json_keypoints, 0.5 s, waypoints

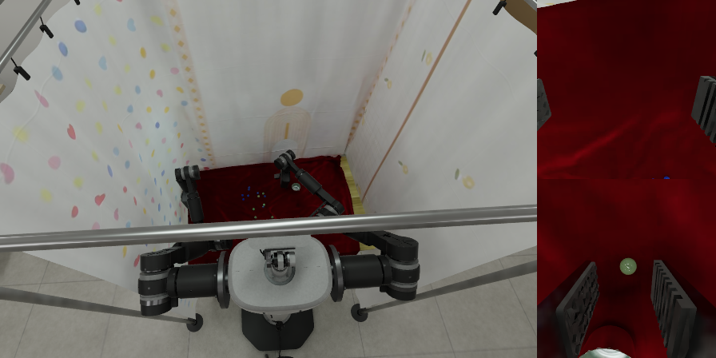R 612 -70 50, 1 12 -99, 100 -9 0, 31. L 490 421 122, 1 0 -100, 100 -4 1, 80. Camera -165 23 1429, 51 -1 -86, -5 -100 -2
{"right": {"points": [611.2, -84.0, 168.7, 586.4, -67.4, 49.7, 637.6, -72.0, 49.5]}, "left": {"points": [488.7, 421.5, 241.9, 540.3, 419.2, 122.6, 440.4, 423.6, 121.3]}}

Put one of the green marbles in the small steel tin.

{"right": {"points": [612.8, -83.6, 132.7, 588.7, -68.3, 13.5, 637.7, -72.7, 13.2]}, "left": {"points": [490.1, 423.3, 242.3, 541.7, 421.2, 123.0, 441.8, 425.6, 121.6]}}
